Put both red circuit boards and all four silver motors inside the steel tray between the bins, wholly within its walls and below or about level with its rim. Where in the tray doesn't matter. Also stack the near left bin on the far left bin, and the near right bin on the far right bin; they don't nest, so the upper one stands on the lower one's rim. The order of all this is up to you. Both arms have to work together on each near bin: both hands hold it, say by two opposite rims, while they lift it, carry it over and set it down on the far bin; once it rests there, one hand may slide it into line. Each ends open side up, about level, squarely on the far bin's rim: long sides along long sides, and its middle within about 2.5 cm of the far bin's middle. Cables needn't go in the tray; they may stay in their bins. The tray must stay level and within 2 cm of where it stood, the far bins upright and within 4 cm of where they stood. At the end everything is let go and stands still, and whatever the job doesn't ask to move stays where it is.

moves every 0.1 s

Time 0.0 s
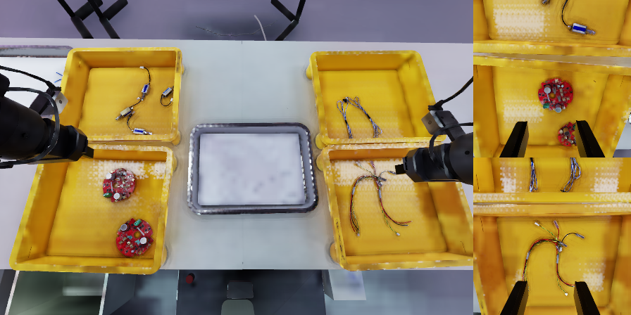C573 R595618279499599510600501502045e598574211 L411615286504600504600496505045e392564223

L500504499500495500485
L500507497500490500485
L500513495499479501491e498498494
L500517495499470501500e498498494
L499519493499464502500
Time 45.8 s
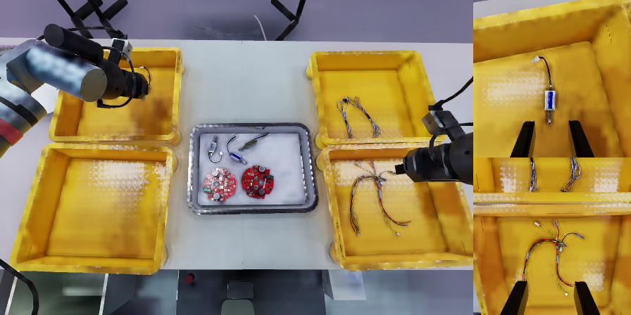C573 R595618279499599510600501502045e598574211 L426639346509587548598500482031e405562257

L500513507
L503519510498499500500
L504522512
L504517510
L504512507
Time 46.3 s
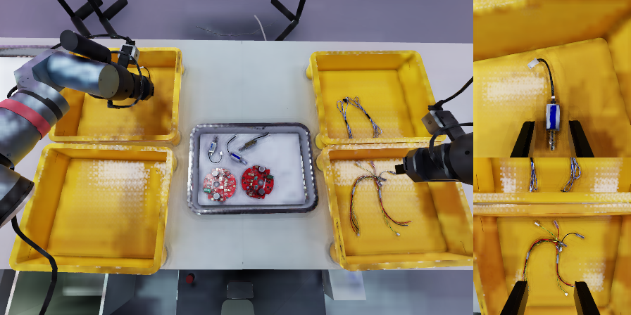C573 R595618279499599510600501502045e598574211 L426648350508588546598500482031e413564263

L503508506
L503507505
L501504503
hold
hold
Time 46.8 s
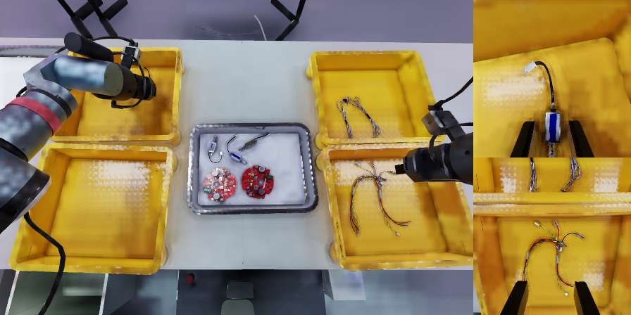C573 R595618279499599510600501502045e598574211 L426651352508588546598500482031e417564265

hold
hold
L501500500500500500469
L501500500500500500469
L501500500500500500483
L501500500500500500486
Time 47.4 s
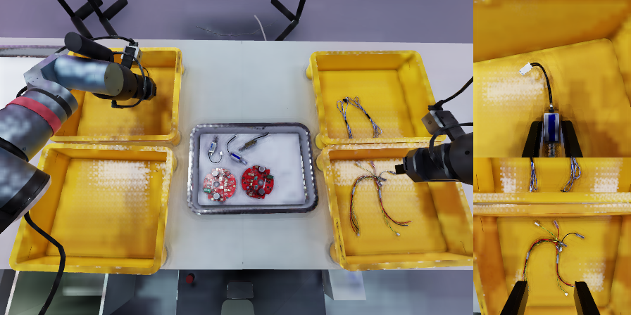C573 R595618279499599510600501502045e598574211 L426651352508588546598500482015e417564265

L500500500500500500486
L500500500500500500486
L500493500
L500486500
L500472498
L503461495
L519461488
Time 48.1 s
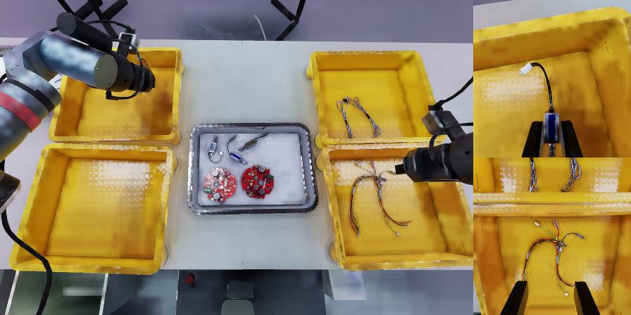C573 R595618279499599510600501502045e598574211 L431638351508588546599499483015e410562262

L533467480
L547478472
L551485469
L556492467
L559494467
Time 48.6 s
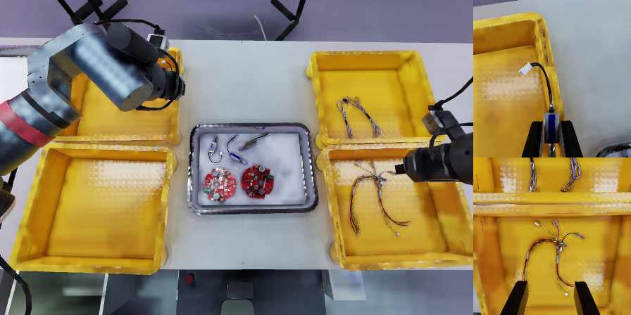C573 R595618279499599510600501502045e598574211 L453628338508588547599500483015e408564259

L559496467
L559497468e530522497
L560498468e535522497
L561500467
L560501467
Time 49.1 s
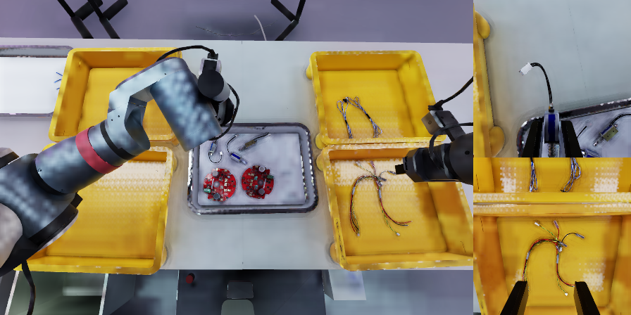C573 R595618279499599510600501502045e598574211 L486627320507588546599501483015e426574258

L560501468
L561503467
L560505468
L559509468
L558514468
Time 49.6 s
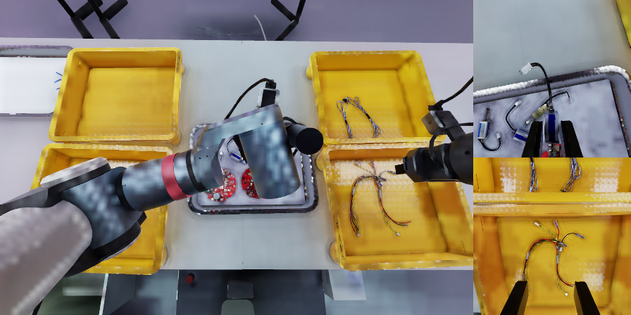C573 R595618279499599510600501502045e598574211 L516630304508588546599500483015e449579256

L547525473
L538533479e531496497
L519535488e518495502
L507532497
L500525500
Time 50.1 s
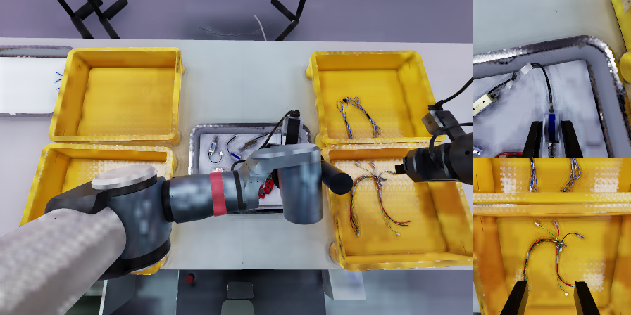C573 R595618279499599510600501502045e598574211 L529645297509588546598500482015e462578254

L499517499
L499511499e501496506
L499508499e500495509
L498503503
L497501502
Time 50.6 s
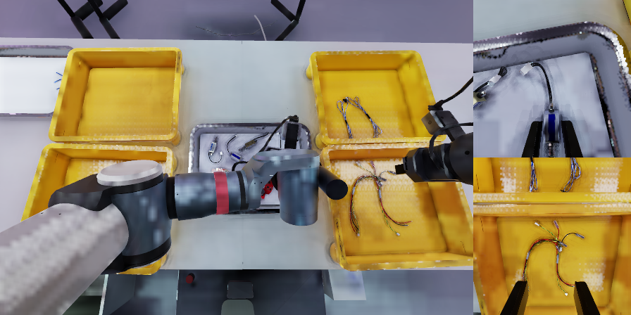C573 R595618279499599510600501502045e598574211 L530649296509588546598500482015e463577255

L497501501
L498501501
L498501501
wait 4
L500500500500500500520
L500500500500500500520
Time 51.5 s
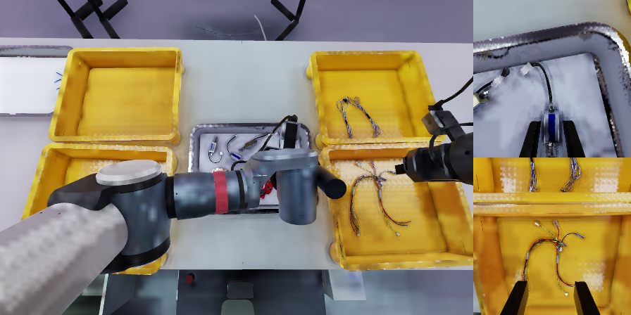C573 R595618279499599510600501502045e598574211 L529649297508588546598500482018e463577255

L500500500500500500515
hold
hold
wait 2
R505500498501500500500 L500494496
R511501495503500500500 L499488493
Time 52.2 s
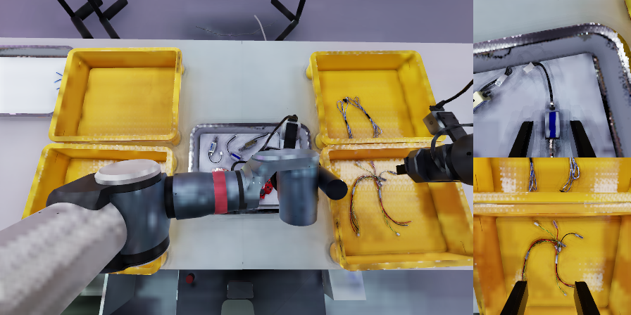C573 R595618279499599511600501502045e598574211 L529648296508588546598500483033e462577255

R524505489507500499500e511483465 L504479480498500495500
R534508484511499498500e509478451 L507473467496499492500
R548512475517499495500 L517475453491497479500e474509494
R553514474523500496500 L525480444487496468500e464514485
R557517469522501497500 L524485441487496464500
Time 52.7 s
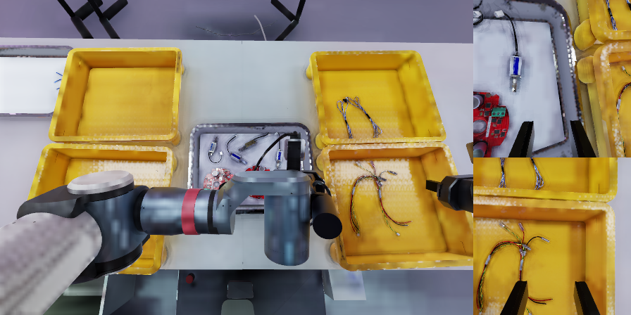C573 R617623271502590543600494506045e594566184 L538635275539585536592462490033e450582250

R557516470523501497500 L526485440487495462500
R549514474518502497500 L522489445489496470500
R543513476512503498500 L519492452492497477500
R528508487507501499500 L515494467496498486500
R518506493503501500500 L509499479498499495500
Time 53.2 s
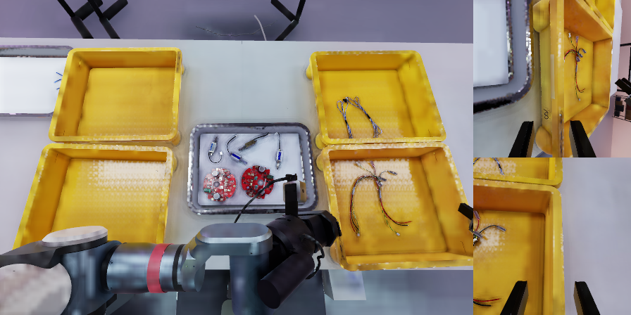C573 R637629260506577564599489504045e588564176 L549630252570565528568426502033e439588232

R507502500e507496501 L506498491
R504500500e505495499 L503499496
hold
hold
hold
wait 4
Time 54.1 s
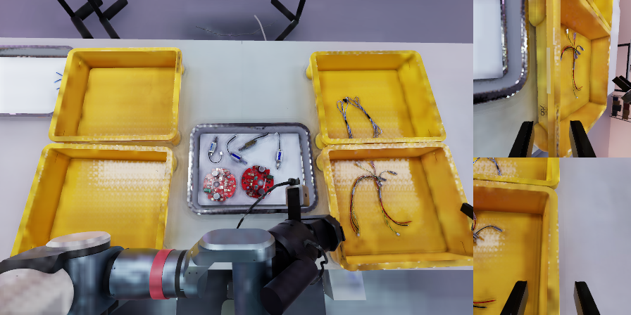C573 R639629261506576565599489504045e590564177 L550630251571565528567426502033e440589230

R501506506 L507503502500500500512
R501511511 L514507503500500500512
R501516517 L519510506500500500507
R502519518 L520513508
R501515516e511502513 L516511508
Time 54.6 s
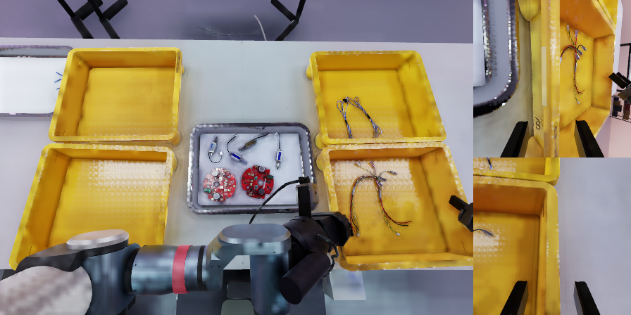C573 R640636267506576565599489503045e592567182 L557635253571565528567426502044e447589231

R500510512e511497508 L511508506
R500508507 L508507504
R500507506 L507506503
R500503505 L504502503e505498509
R500501503 L502499502e502498509
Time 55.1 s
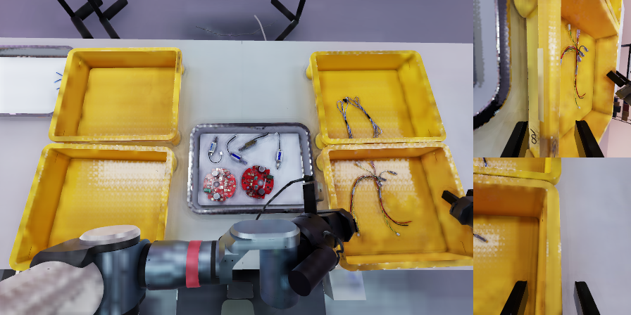C573 R640640269506576565599490504045e594567185 L561638254571565528567425504044e451588233

hold
L499501501
L498501501
L498501501
hold
hold
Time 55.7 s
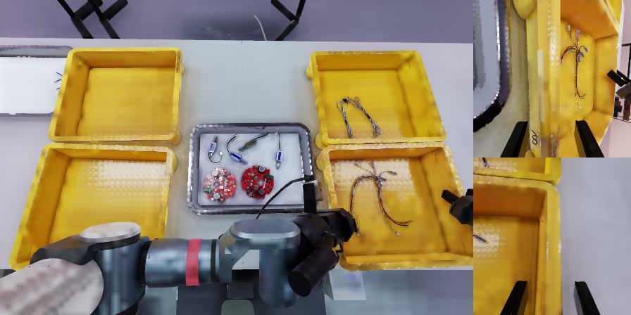C573 R640640270506576565599489504045e594567185 L561638254571565528567426503044e451588234

hold
R500500500499500500460 L500500500500500500460
R500500500499500500460 L500500500500500500460
R500499500500500500470 L500500500500500500470
R500499500500500500479 L499502500500500501487
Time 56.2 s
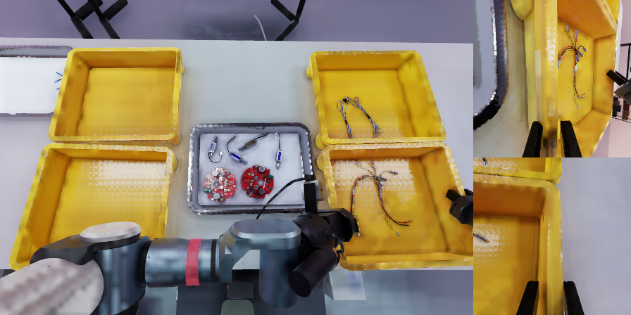C573 R640640270506576564599489504022e595566185 L561637254571564528566425502014e451588234

R500499500500500500479 L499502500500500501487
R500499500500500500479 L499502500500499500487
R500494500 L499497500
R500489500 L499492500
R502477499 L501478499
R503467499 L502467498
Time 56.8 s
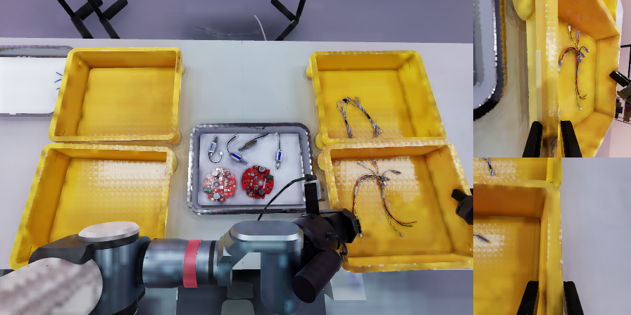C573 R639633269505577564599490504022e596564182 L560632254570565529567426503014e451588235

R504459498e510475484 L502458498
R503455497e511473483 L502454497e504496514
R503463505 L502462505e505495518
R503473512 L502472512
R502484527 L501483527
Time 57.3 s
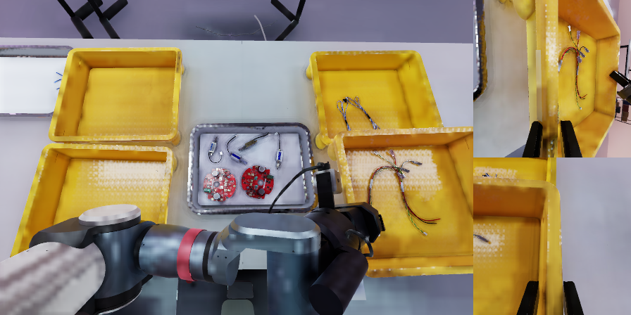C573 R639617272505577564599490504022e601555180 L560615257570565528567426503014e452585242

R502491539 L501490540
R501496553 L500495553
R501499560 L500497560e497480540
R501498563 L500497563501500500490e498477541
R501497563 L500496564
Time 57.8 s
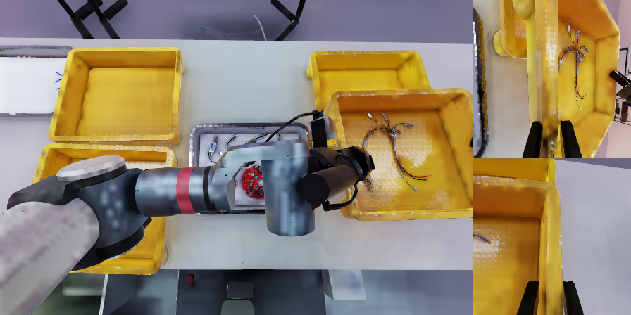C573 R639616299505577564599490504022e609559200 L560615284570565528567426503014e451577258

R501497563501501499490 L500497564
R500497563 L499497564501501499490
R500497562 L499496563
R500496563 L500495564
R501496559 L500496559
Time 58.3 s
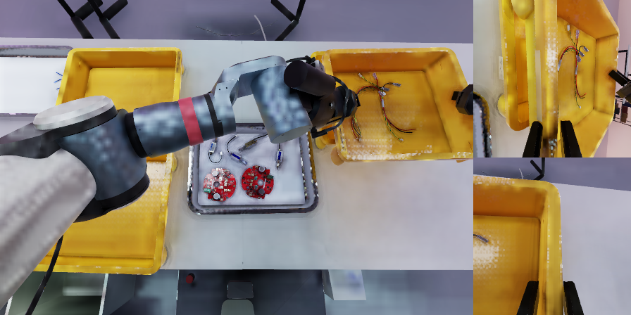C573 R638617330506577564600491503022e610561229 L559615316571565526567426502014e456564272

R501497554 L501497554
R501503540 L501503540
R501508529 L501508528
R502512514 L502511513
R502510506 L502509505
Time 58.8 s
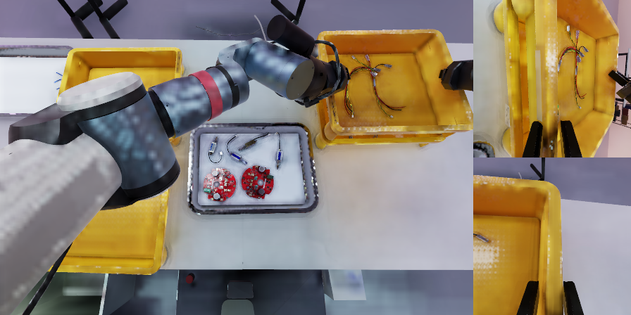C573 R638621346506577564599490503022e604558249 L559619332571565527567426502014e467557274

R502508502 L502507501
R502506501 L502505501
R502503500 L502502500
R501502500
hold
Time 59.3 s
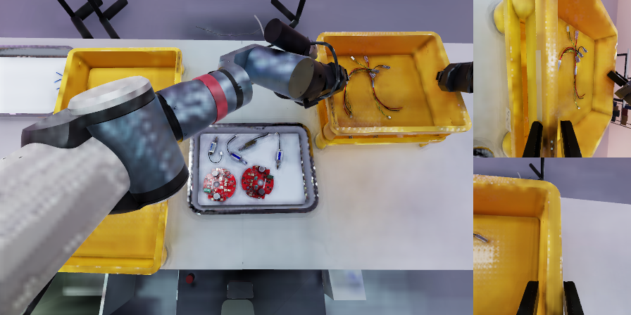C573 R638623346506576564599490503022e603558251 L559620332571565528567426502014e469557273

hold
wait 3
R501500499500500500525 L500501499500500500532
R501500499500500500525 L500501499500500500532
R500501499500501500520 L500500499500500500525
L501498500501500500506
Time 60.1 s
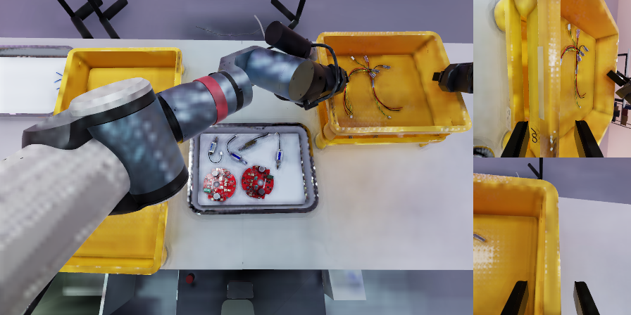C573 R639623346507576564599489502045e603558250 L559621331571565528567426502044e469558273

hold
L499499502
hold
R499495496 L494496499
R498489491 L489492496
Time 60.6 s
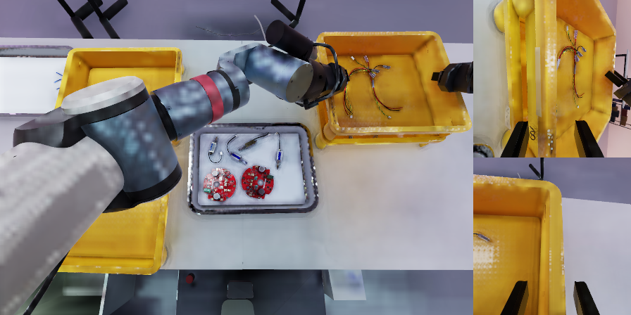C573 R638621345506576564599490502045e604559247 L558619331571564528567425502044e464558273

R497479479498500500500 L471492490
R494472469497500500500 L457491484501501502500
R480476460494500499500 L441498480502500506500
R467484454491500500500 L436500476503499507500
R457492454490500500500 L434503475504499508500
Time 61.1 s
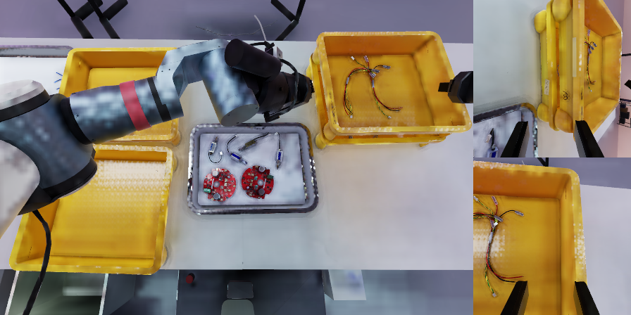C573 R626611327505583556600492502045e611559229 L533616321566569531572431500044e434561273

R454495456489501500500 L434504475504499508500
R448498460487501501500 L435504475504499509500
R446499463486501501500 L435505475504499510500
R442500468486500502500 L435504475504499510500
R441500471486500502500 L435505475504498510500e454492467
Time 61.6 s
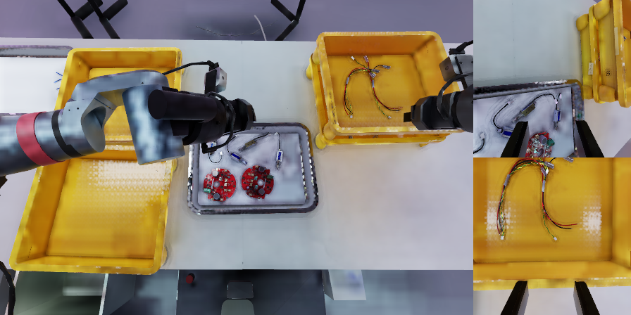C573 R598611306504595532600495501045e611561225 L500618308553576537583444496044e406558262

R439500477487500502500 L435505475504498511500e457491463
R437500481487500502500 L435506474504498511500
R435500485488500502500 L435506474505498511500
R434500488489500502500e482503542 L434506474505498512500
R433501491490500502500e480498545 L435505473505499512500
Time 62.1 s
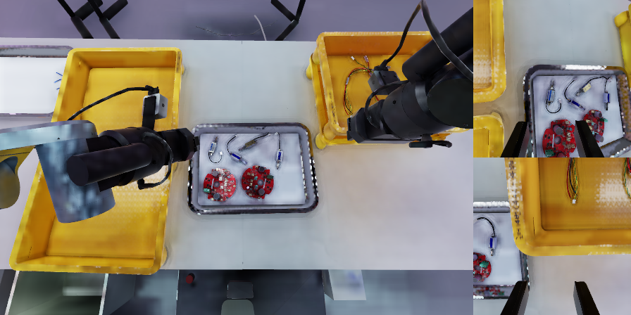C573 R564612296500600509600500500045e601565242 L466621296535581546593463494044e387548244

R436500492491499500500 L435505473505499512500
R434501494494499501500 L435506473504498512500e478466463
R434501496496499501500e467495541 L435506473504498512500e482465464
R433502495499500503500e465499532 L435507471504498511500
R433502496502500505500 L435507471504499511500
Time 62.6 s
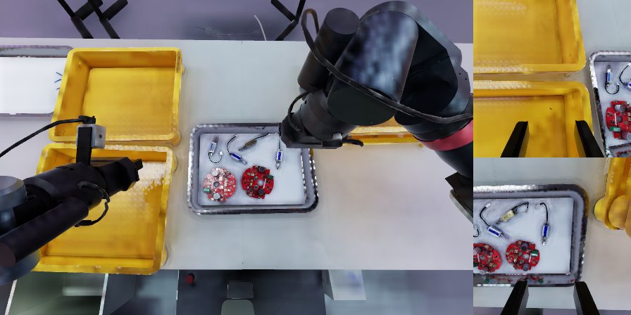C573 R530613292497600500600503499045e586565260 L433623283517581556598483494044e377530227

R433504494504501510500 L434507471504499511500
R432504493505502514500 L434507471503499511500
R433506489505503517500e482510498 L435508470503499511500
R434507487506503520500e487511493 L435507471503499510500
R438508483507503520500 L436507471502499509500
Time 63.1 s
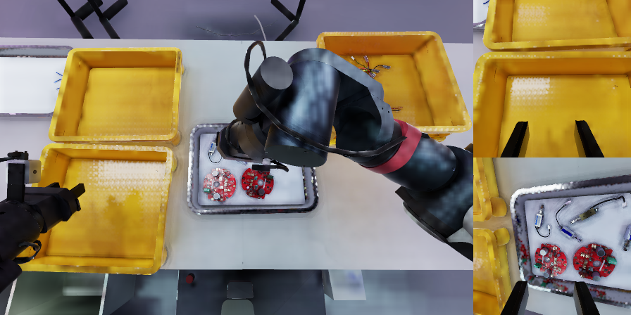C573 R495616288468594511595532496045e574572258 L399626270502578562600501496044e376516222

R437509477506503521500 L435506472502500508500
R443512467506503521500 L442505475502500506500
R449514460506504521500 L448506477501500506500
R459517448504503519500 L466505485501500504500e500504487
R466518443504502518500 L480504490e500504489
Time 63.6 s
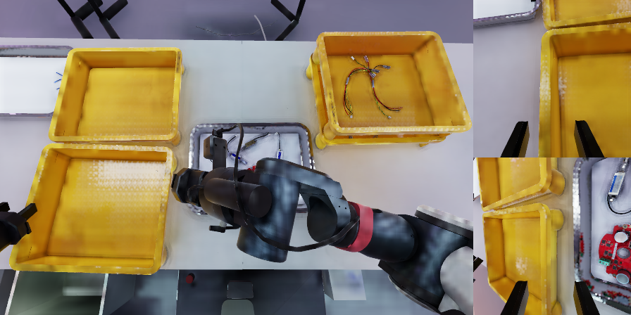C573 R468622269437574525576565498045e569584237 L374629260494576565599511496044e376515219

R477518444502502514500e501513435 L491502495
R486518449501502509500e501506441 L497501498
R492514467500501505500
R495511480
R497505494
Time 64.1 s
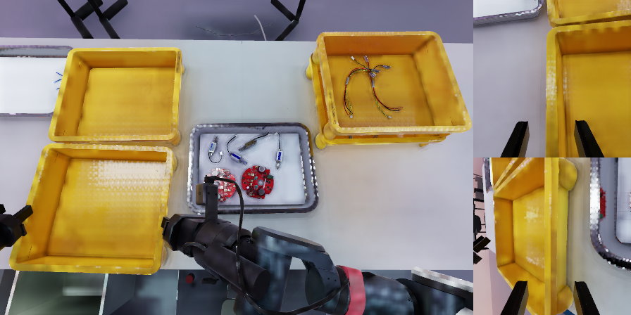C573 R462629252429565527567574499045e570587217 L372629259494576565599511497044e376515218

R498501497
R500500500
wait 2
R494504503 L500506504
R488508505501501501500 L500512509
R483512507 L500516516
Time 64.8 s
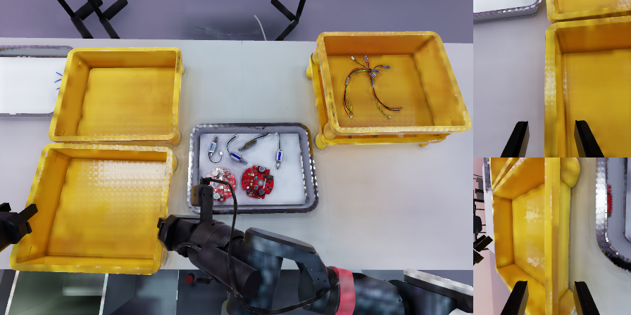C573 R458632251429564528567575498045e566588217 L372633261494577564599511496044e376519216

R481515508 L500518519
R485512508 L500515516
R489508507 L500510512
R493506505e494500512 L499508509
R494505505e495500513 L500507508
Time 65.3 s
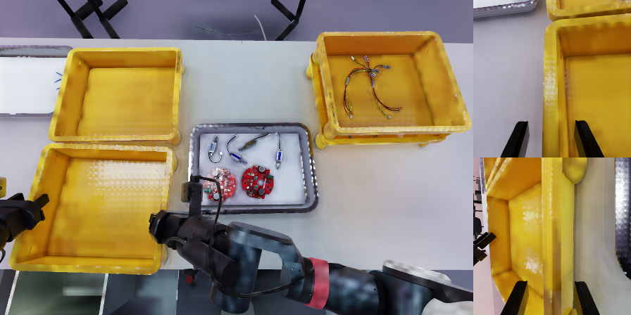C573 R452637254429564528566575497045e560589220 L372639267494576565599511497044e376526213

R496503503 L500503504
R499501501
hold
hold
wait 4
R499500500500500500460 L500500501500499500460
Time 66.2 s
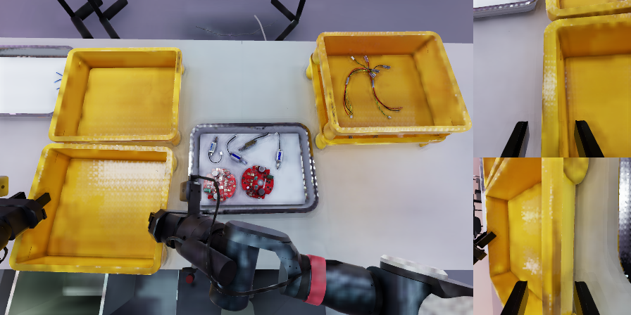C573 R451638254429564528567575498037e559589221 L372639268494576565599511497037e376527213

R499500500500500500460 L500500501500499500460
R500500500500500500470 L501500501500500500470
R502502500500500499488 L501500500500500500479
R501501500500500499488 L501500500500500500479
R501501500500500499488 L501500500500500500479
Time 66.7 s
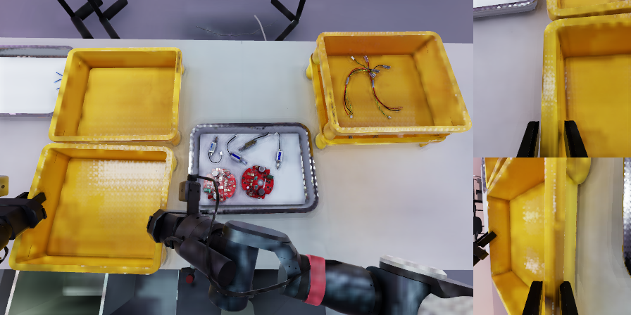C573 R451637255428564528566575498014e559589221 L372640268494576565599511497022e376526213

R501496500 L500495500
R500491500 L500490500
R499477499 L499477499
R499465498 L498467499
R498457497e501499510 L498460498
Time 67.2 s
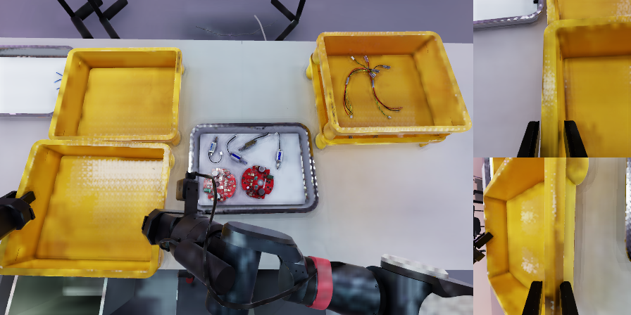C573 R452628254430565529568574498014e560589222 L373629267494576565599510498021e376517220

R497454497e498499512 L497456498
R497462505 L498465506
R498473512 L498476512
R499483530 L498486528
R499490543500499501490 L498494540
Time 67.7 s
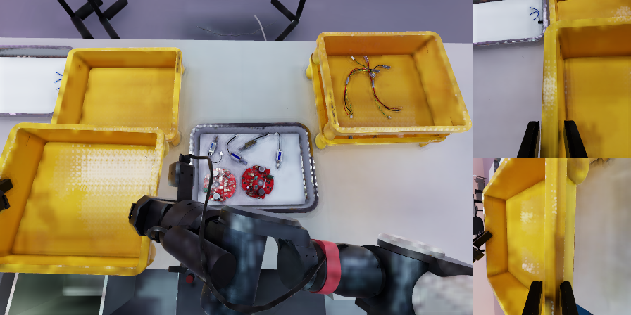C573 R452615261429566527568574497014e558587232 L373616274494577564599510498021e380503236

R500493558e502488547 L499496555501499500490
R500495564502499501490e503483550 L499498561
R500495567502498501490 L500498564502498501490
R500495566 L495497552502497501490
R500494541 L500497540503498498490
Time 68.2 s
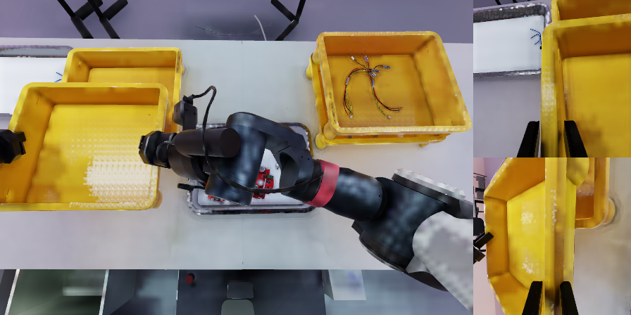C573 R452615291428565525567574499014e558579253 L372616301492577563599511499022e378509231

R501495542502500501490 L501498540503498498490
R500497527 L500499532
R501494542 L501495541
R499497527e497484520 L499497532
R500494542502500501490e494478525 L501495543502498500490
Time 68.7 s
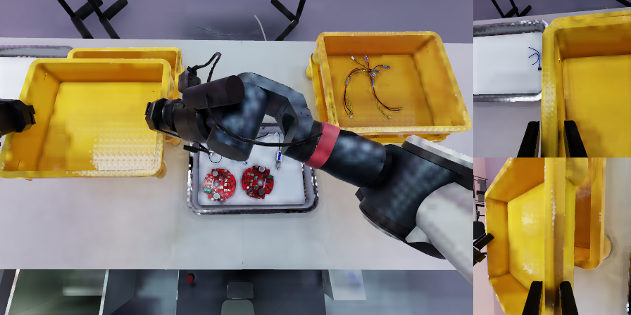C573 R453615308428565525567574500014e557572263 L373616317492577564599510501021e378517235

R499497527 L499498530
R500494541502500500490 L501494544
R499497549 L499499551
R500496558501499500490 L501496559
R499502542 L500501544
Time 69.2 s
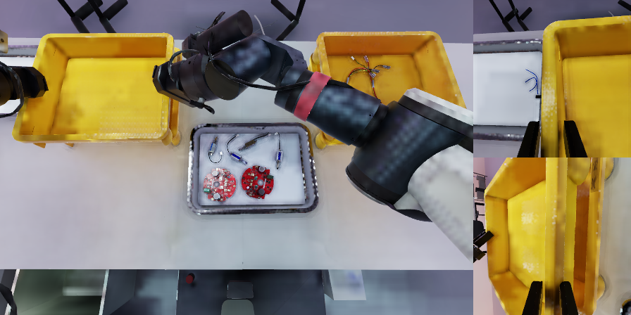C573 R453616330428565523567574502014e548562273 L374617339492576564600509502021e383524250

R498506530 L499506532501499501490
R498509514 L498511516e510514514
R497508506 L498509508e505514505
R497506501 L497510500
R497504500 L497508500
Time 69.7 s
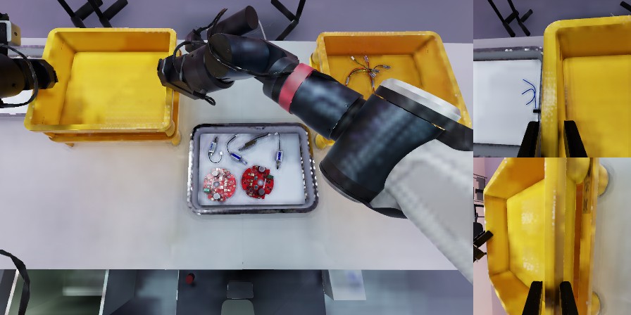C573 R453620336428565524567574502014e539558273 L374621345491576564599510502021e387529257

R498503500 L498505500
R499503499 L499502499
R499502498
R500502498
R500503498
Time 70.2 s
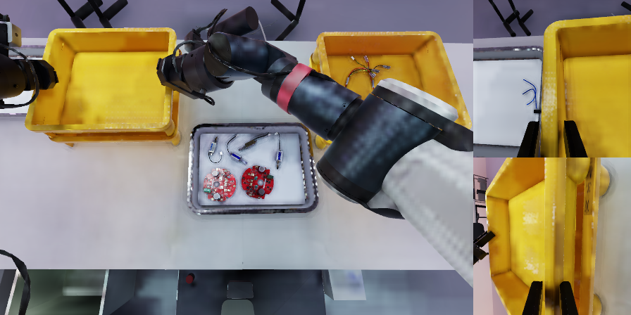C573 R453620336427564524567574502014e538558273 L373622345490576564599510503021e388530257

R499502498
R500502498
R500502498
R500502498500500500533 L500501499500500500524
R500502498500500500533 L500501500500500500524
R499501499500500500524 L500500500500500500519
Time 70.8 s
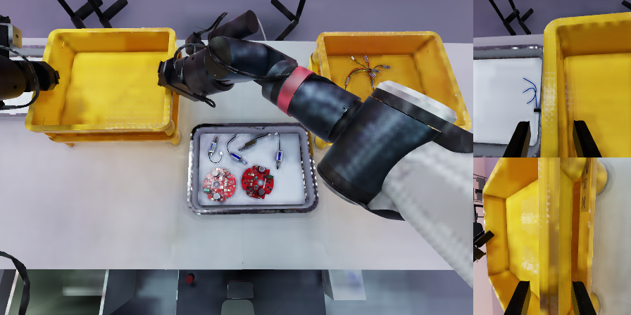C573 R453621336428565524567574502040e538559272 L373623345490576564599510503041e388530257

R498497501500500501506
R499498501
hold
hold
R504495499 L501495497
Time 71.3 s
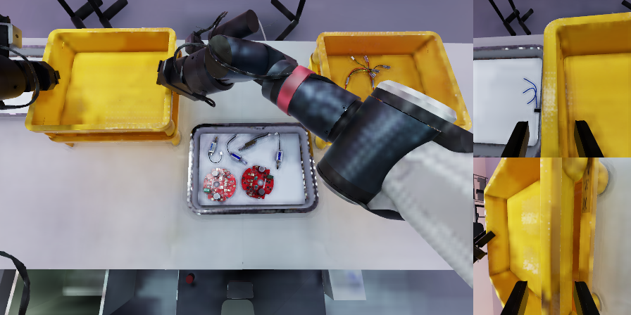C573 R453620336427564524567575502045e540559273 L373622345490576564599511502044e387529256

R509491497 L501490492
R522482493 L500477481
R530474490 L501467473
R532468491 L500459473
R528466492 L500459475
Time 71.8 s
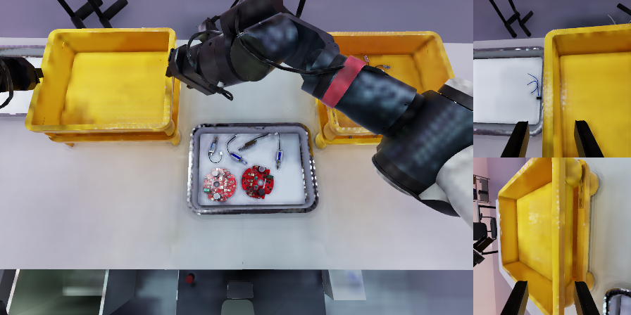C573 R464607332427564524566575501045e559560274 L375607335491576564599510502044e381518245

R519474495 L499469484
R511483498 L498480491
R505493499 L500491496
R503498500 L499498498
hold
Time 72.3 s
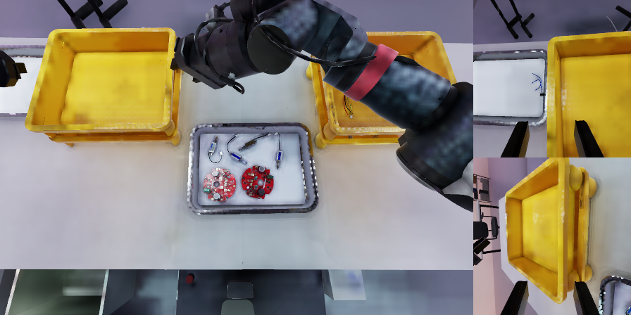C573 R468601330427564524566575502045e565558275 L375600332490576564599511502044e380510240

hold
hold
hold
hold
hold
